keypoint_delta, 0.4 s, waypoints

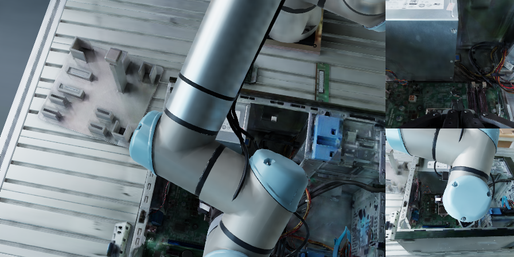R 80 828 194, 11 84 54, 98 -1 -19, 2. Camera 896, 0 93 37, 100 0 0

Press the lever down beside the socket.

R500499495486499504511500500
